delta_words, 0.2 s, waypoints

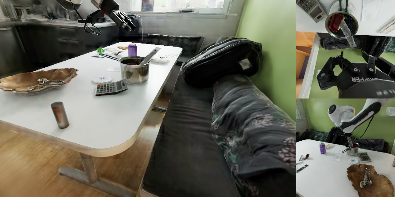R -78 73 793, 75 64 -17, 24 -1 97, 75. Camera 319, 2 51 86, 100 -4 0

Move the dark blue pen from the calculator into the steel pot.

R up 8 near 2 tipnear 1 open 13
